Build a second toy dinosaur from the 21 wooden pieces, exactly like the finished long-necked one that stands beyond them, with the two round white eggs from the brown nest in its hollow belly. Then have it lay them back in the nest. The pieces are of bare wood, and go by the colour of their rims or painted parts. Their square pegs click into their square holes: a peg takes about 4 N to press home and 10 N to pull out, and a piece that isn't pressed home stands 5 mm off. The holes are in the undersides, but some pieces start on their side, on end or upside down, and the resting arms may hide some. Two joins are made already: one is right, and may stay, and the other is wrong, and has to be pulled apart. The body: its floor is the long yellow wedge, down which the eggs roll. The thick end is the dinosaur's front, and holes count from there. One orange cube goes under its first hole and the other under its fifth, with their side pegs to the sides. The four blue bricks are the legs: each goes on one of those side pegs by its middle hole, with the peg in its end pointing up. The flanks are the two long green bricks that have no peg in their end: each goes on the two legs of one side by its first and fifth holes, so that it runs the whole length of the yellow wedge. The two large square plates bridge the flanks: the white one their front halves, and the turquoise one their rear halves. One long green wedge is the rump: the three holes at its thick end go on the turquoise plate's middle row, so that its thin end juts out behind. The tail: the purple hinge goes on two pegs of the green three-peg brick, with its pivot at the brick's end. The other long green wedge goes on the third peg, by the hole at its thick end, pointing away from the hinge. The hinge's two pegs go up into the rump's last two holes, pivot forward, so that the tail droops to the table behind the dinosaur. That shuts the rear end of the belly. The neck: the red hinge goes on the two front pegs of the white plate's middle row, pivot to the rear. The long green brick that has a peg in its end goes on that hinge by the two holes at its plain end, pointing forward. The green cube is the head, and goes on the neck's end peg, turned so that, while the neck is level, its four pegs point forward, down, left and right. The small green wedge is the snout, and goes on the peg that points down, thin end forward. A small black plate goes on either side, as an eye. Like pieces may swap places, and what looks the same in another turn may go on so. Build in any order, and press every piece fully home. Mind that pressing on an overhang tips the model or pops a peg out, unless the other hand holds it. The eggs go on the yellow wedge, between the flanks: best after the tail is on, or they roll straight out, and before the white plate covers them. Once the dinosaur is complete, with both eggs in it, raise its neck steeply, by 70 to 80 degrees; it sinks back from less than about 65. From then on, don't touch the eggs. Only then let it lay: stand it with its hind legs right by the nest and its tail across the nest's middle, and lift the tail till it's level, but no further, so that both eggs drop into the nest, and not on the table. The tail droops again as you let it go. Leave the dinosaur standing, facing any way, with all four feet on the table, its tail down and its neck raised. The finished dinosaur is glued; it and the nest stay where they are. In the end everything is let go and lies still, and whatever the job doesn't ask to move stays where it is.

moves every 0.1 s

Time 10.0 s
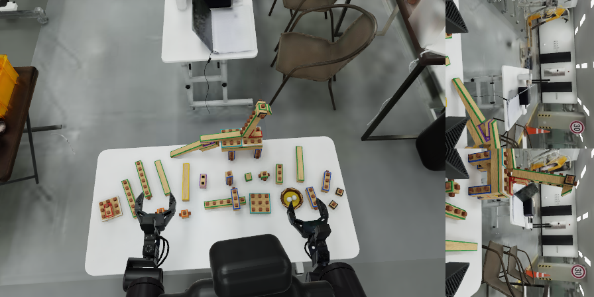C562 R580814360489516598599504510103e573762226 L435801365499516599600504501104e437761221

R501497496493501500500 L498499493493499499500
R502493493487502500500 L496499486487497499500
R502486489484502499500e523481470 L495493481484497499500
R504486487482503498500e533480475 L495495479483497499500e477485487
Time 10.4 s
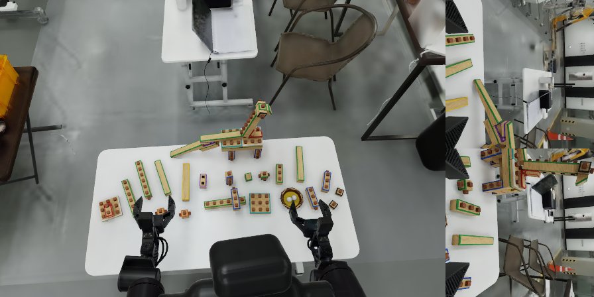C562 R583813357494535593600505504103e577757218 L434802360495536593600501505104e434758216

R498485488482500498467 L494492480483496499467e477488494
R498485489483501499467 L495494481482497499467
R503484490483502499471e526495504 L495491482483497499471
R503483491483502499485e529501513 L493490484484497499485
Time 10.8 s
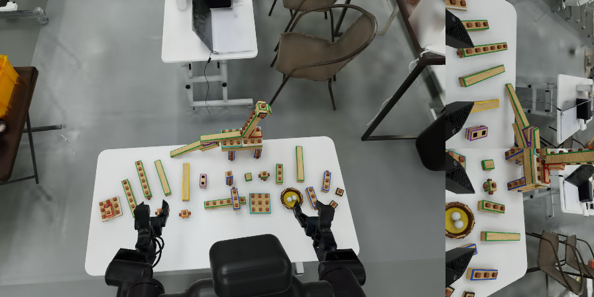C562 R583809351497560580600505500072e586755217 L432802350493561579600500509072e429757217

R504482493483501497500 L493489485484496499500
R504480496484502498500 L491488486484496499500
R505478499485503499500 L492487489485496499500e519524546
R505478500485504499500e498525563 L490487490486495499500e505517553
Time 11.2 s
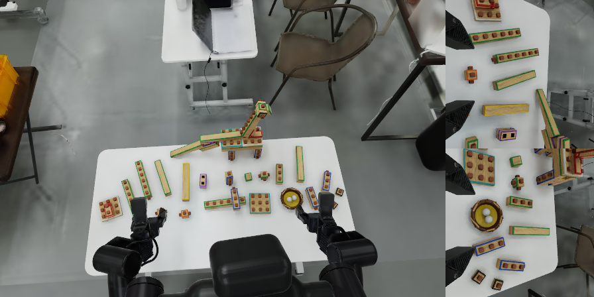C562 R583806345501580560600502496071e588761231 L431801341491579560599501513070e432763230

R504482507494502500500e509512541 L492489499493497499500
R509486501491502498500e530501539 L490493495491497500500e478497526
R508489497489502498500 L492496491489497500500
R509490495487503498500e549487534 L492499489488497499500e456482513
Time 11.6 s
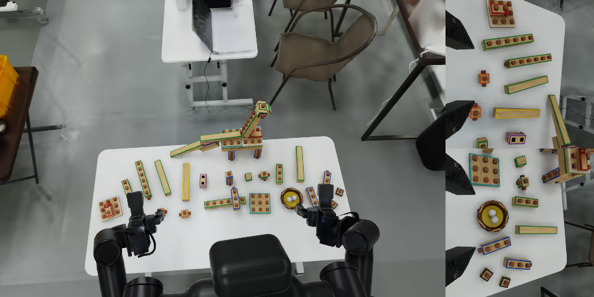C562 R583802345502585552600501494071e594762244 L430798338491586549598500518070e426763240

R510491497490502499500e546484523 L495500494492498499500e458480504
R509494495490501499500e547479518 L494502492493500502500
R508497496491501498500 L498501491493500500500
R503497496493500498500 L497500492493499500500e467478504
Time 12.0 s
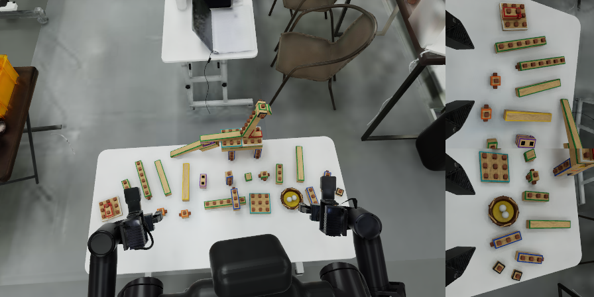C562 R585799343504591541600499491071e610756251 L428798336491591540598501520070e413756242

R502497497493500499500e534476512 L497500493493499501500e465474504
R502496497493501499500e536472513 L497501490492500501500
R504497497495500498500 L497501493495500500500
R502499499 L497500498e487487502
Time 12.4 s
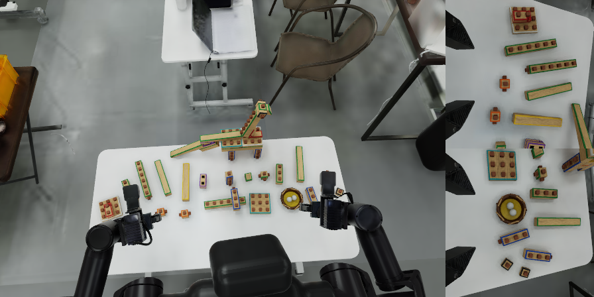C562 R586798342505594533600498491071e619748255 L428798333491594533598502521070e404750243

Re506494502 Le490490500
Re505495501 L499500498
hold
hold
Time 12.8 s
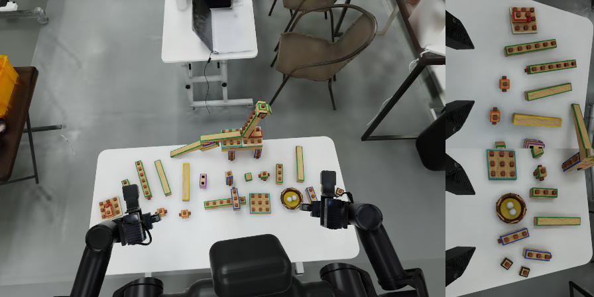C562 R586797342505594533600498491071e621747256 L427798333491594533598502521070e402747243

hold
R487508504502499500500 L508506503498496498500
R475516508504498500500 L516512506496491495500
R470515508504497501500e495505502 L518512507496492495500e496498513
R471514509505497501487e499501503 L517512508496492495487e494495514
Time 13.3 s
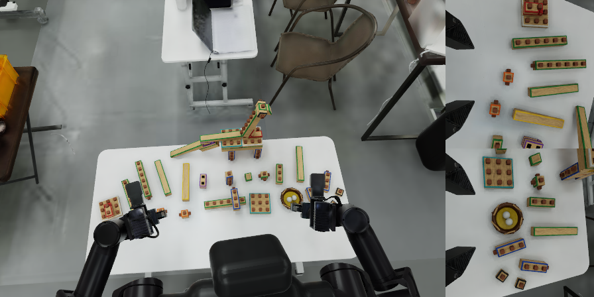C562 R578803345505592538600498492070e617751256 L433802335493596528595497531069e403749247

R473515510505497500487 L515512508496491495487
R467518509504497501489 L519514509496490494490
R466518510505497502495 L521514510496489493500e504504515
R466518510505497502500 L520513510496489494500e502501516
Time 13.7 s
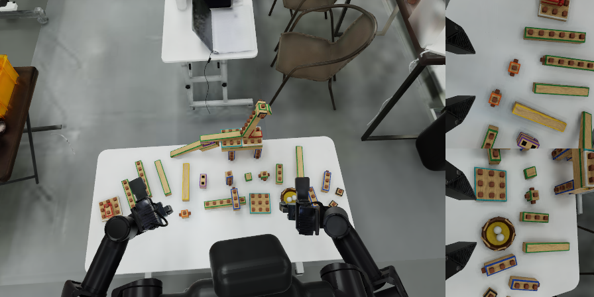C562 R566810349503589546600498497058e611755256 L440807339498598521588492546058e404750252

R467518509505497501500 L518513509496490495500
R466518510505497501500 L520513509496490494500
R466518510504497501500 L521514509496490493500e508505515
R466518510504498501500 L520514510496490494500e504502516
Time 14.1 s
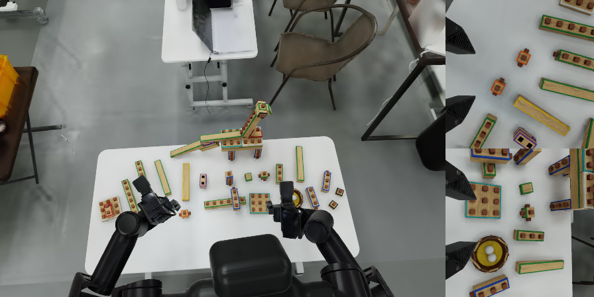C562 R554818353501585552600499500058e604760257 L448813342504599516579487560058e408753257

R466518511505498501500 L518513510495490495500
R465518510505497501500 L520513510496490494500
R466518509505497501500 L521513510496490493500e508504513
R467518510505497501500 L520514509496489493500e505500515
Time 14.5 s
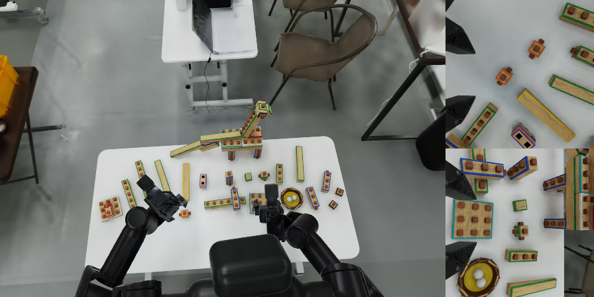C562 R543824357499581558600499503058e598763258 L455818345510599511569485570058e411755261

R467519509504497501500 L517513510496490495500
R467519510504497501500 L519513510496490494500
R467518511505497501500 L522513510496490493500
R468518511505497501500 L521513510496489494500e508501514
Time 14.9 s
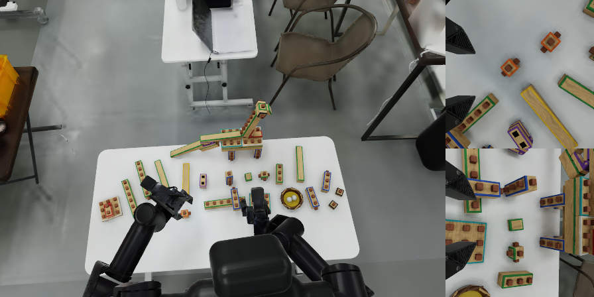C562 R529833361495576564600500507058e590765261 L462824349518598507554484582058e417758266

R467518510505497500500 L521513509496489494500e505499516
R467518510505498500500 L518513510496490495500
R466518510504497501500 L519513510496490494500
R468518510504497501500 L522513509496490493500
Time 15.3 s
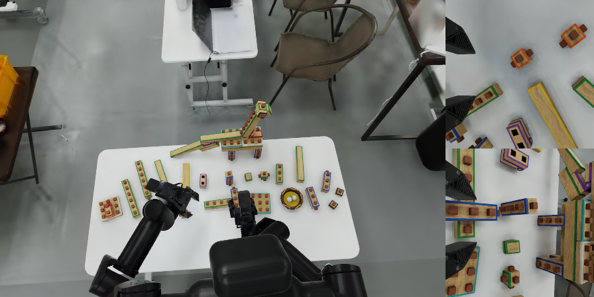C562 R516840365492572569599500511058e582767264 L470830353526597504540485590058e421759271

R481510508503499500500 L524516511495487492500e516503514
R492503502 L528518514494485491500e519503517
R499499502e506498510 L516511510496492496500
R500499502e508497511 L519510509496491495500
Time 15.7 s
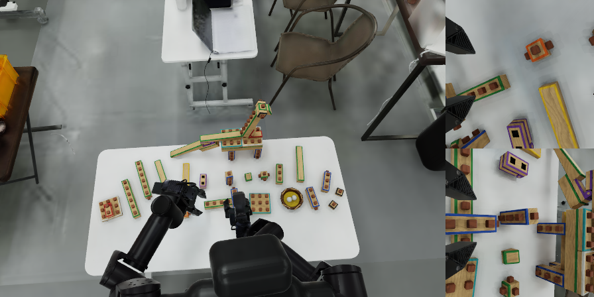C562 R513842365492571570599500511058e579768266 L478836357534594503523489597058e428760275

R502499503 L524515513495486492500
R501499502 L519511508497491494500
R501500501 L516509508497492495500e509499510
L516511511496489494500e510498512
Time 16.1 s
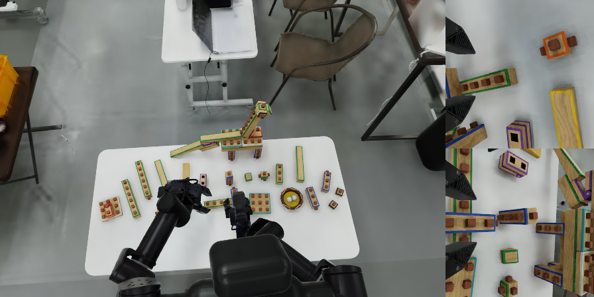C562 R513842366492570570599500512058e580767268 L485841360542591504507493599058e434761279

L517512509496491495500
Re506498508 L511506506498495497500
Re507497509 L509504505498495498500
R501499503 L508505507498494497500
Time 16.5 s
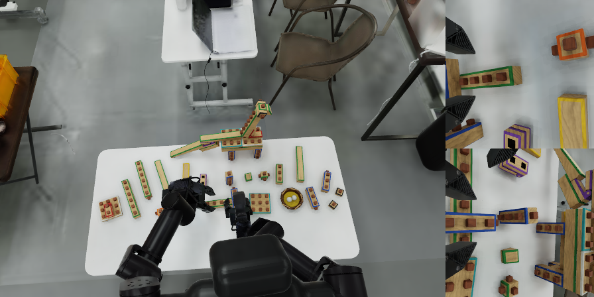C562 R513842366492571570599500511058e582767270 L489844362545589504499496600058e438761281

R501499502 L510505506499495497500e504497508
L507504506499496498500e501497507
L505504504499497499500
L505504504499497498500
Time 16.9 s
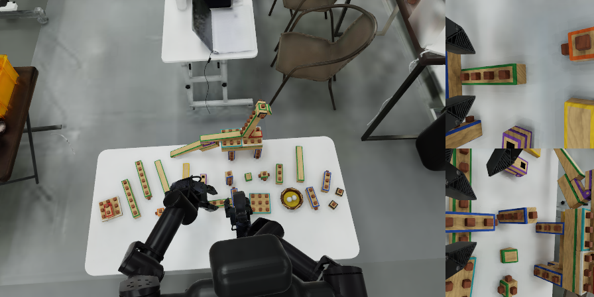C562 R513842366492570570599500512058e582766270 L493847364549587505492499600058e439761284

L507503504499497498500
Re504498506 L506503505499496498500
Re505498507 L505501504499497498500
L501500503e496497505
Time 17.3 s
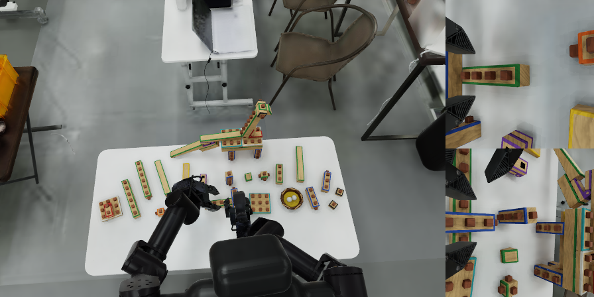C562 R513842366492570570599500511058e583766272 L495848365551586505489501599058e441761285

L500498503e494497504
L497499502
hold
hold
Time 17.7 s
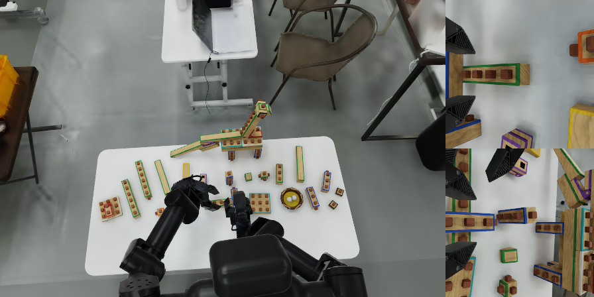C562 R513842366492570571599500512058e583766272 L495848365551586505488501599058e441760286

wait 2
L507510501
L512518501
L514520499500501501500
L511515500
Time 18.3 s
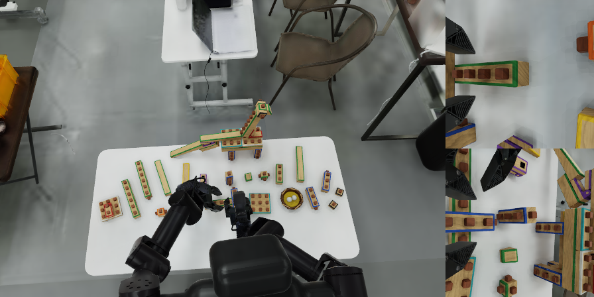C562 R513842366492570571599500512058e583766272 L498853365550586506488500599058e444760288

L508511501
L507509501
L506508501e503495509
L506506500e502494509
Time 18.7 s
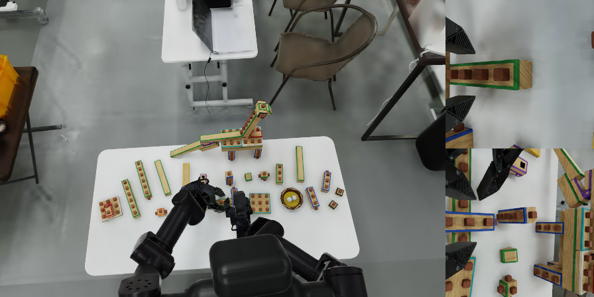C562 R513842366492570571599500512058e583766272 L501858366550586506488500599058e448758291

L501506501
L502507501
L505507500
L505505500
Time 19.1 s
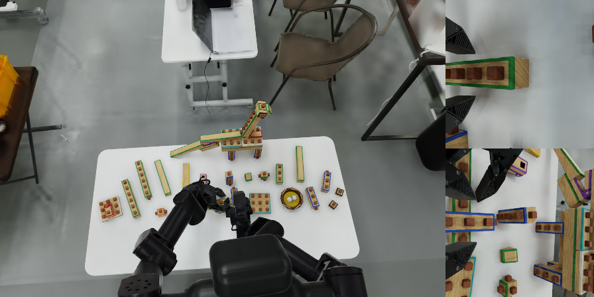C562 R513842366492570571599500512058e583766272 L502860366550587506489500599058e449757293

L503502500500500500460
L501500500500500500460
L501499500500500500460
L501500500500500500469
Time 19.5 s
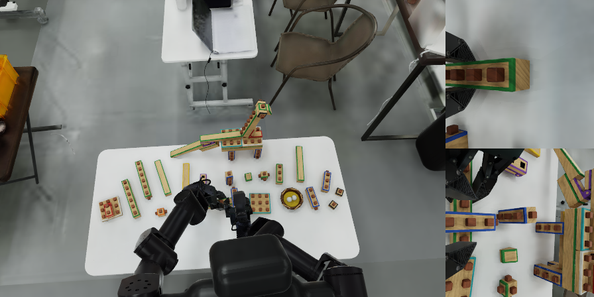C562 R513842366492570571599500512058e583766272 L502860366549587506489500599031e450757294

L501500500500500500470
L501500500500500500470
hold
hold
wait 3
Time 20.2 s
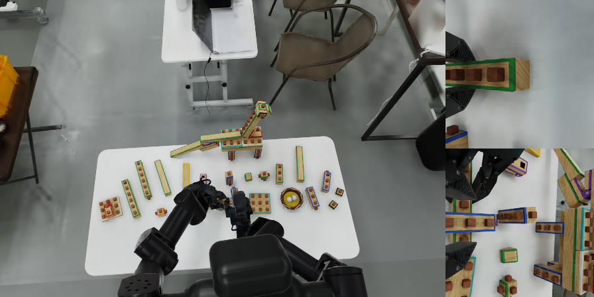C562 R513842366492570571599500512058e583766272 L503861366549587506489500599031e450757294

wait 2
R499506508
R499512514
R498511515
R498508513
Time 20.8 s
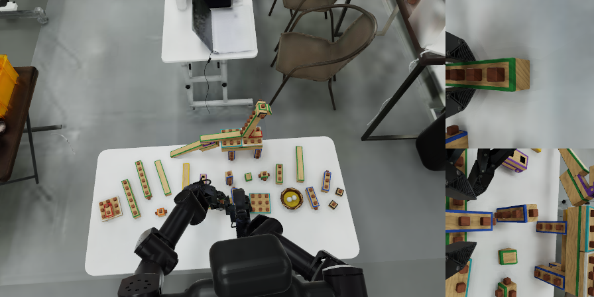C562 R513846370492571570599500511058e580766275 L503861366549587506489500599031e450757294

R498505510
R498504508
R498504507e498498510
R498504507e499497511
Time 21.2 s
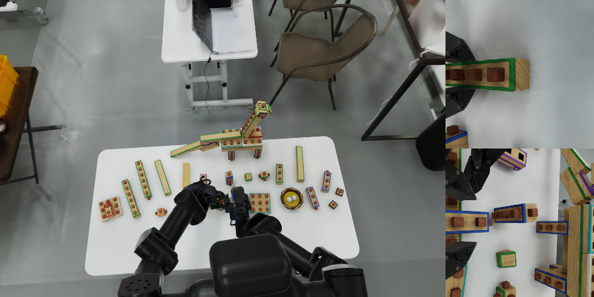C562 R513848373492571570599500511058e578766277 L503861366549587506489500599031e450757294

R499504507
R499504507
R496504505
R497501503500499501460
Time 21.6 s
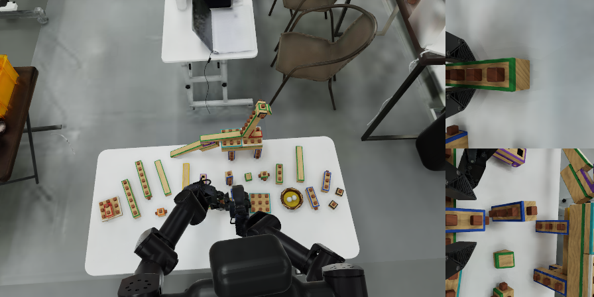C562 R513850375492571570599500511054e576765280 L503861366549587506489500599031e450757294

R497500501500499501460
R499499500500500500460
R498499500500500500469
R498500500500500500470
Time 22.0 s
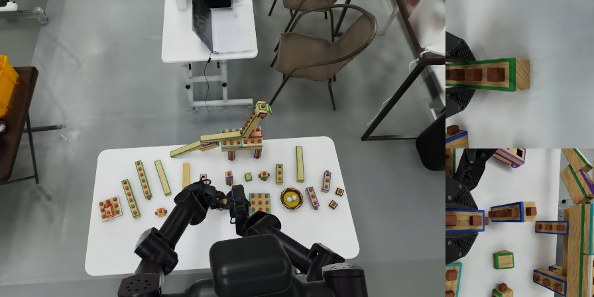C562 R513850376492571570599500511031e576765280 L502861366549587506489500599031e450757294

R498500500500500500470
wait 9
R498498500501499502490 L497504495499500500490
R498498501502499502490 L495508492498500501490
R499498500 L496508492
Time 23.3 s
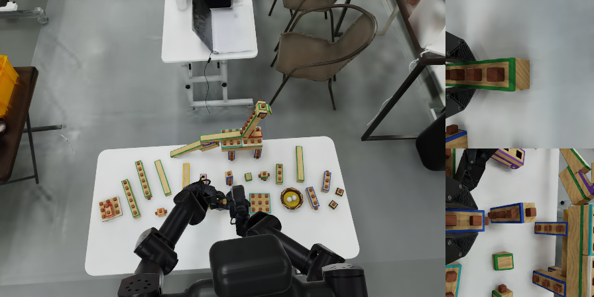C562 R512850376491570571599501512031e577765280 L502861366550587506489500599031e450757294

R499495502502500503490 L495508491
R498492504504500504490 L494510490
R498492504503500503490 L495510490
R497490505e506497506 L494509490497499502490
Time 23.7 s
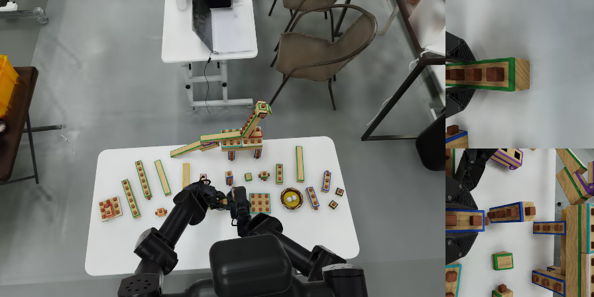C562 R513850375489568572599503512031e577765279 L502861366550586506489500599031e450757294

R496488506e506497508 L494509490497499502490
R495487508503499501490 L493509492
R494486509503499502490 L493509492
R493485509503498502490 L492510492
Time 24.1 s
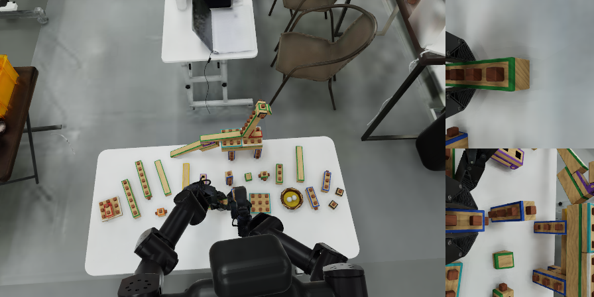C562 R513850375489569572599503512031e579765280 L503861366550586505489501599031e450757294

R493484509503500502490 L492510492
R493484509503503502490 L491510492
R493484509503502503490 L490510492498499503490
R492485509503499503490 L490510492498499503490
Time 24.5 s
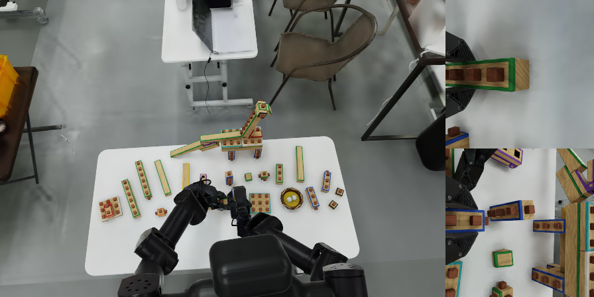C562 R513849375491569572599502511031e579764280 L503860366551586505489501599031e450757294

R492485509503499503490e505497506 L491510492498499502490
R492486509503499503490e503497506 L490511491498499502490
R492486510504499503490 L490511492498499503490
R492486509503500503490 L490511492498499503490
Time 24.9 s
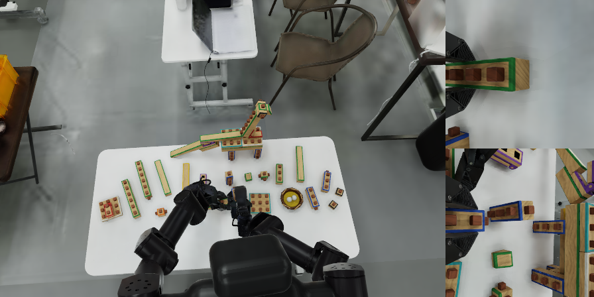C562 R513849375490569572599502512031e580764281 L503860366551586505489501599031e450757294

R493486509503500502490 L490510492498500503490
R493486509503500502490 L491510492498500503490
R492486509503500503490 L490510492499499503490
R492486509503500503490 L490511492499499503490
